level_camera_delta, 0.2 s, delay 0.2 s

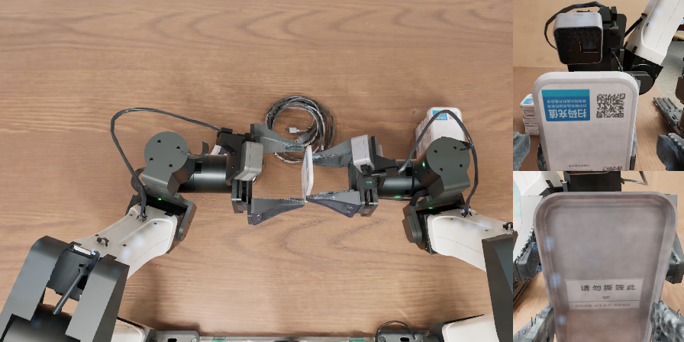R 73 692 225, -100 1 0, 0 3 100, 59. L 44 665 223, 100 0 -2, -2 -2 -100, 75. Camera 890, -2 95 33, 100 2 0

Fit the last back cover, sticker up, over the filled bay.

R500500500500500500495 L506501504498498501501
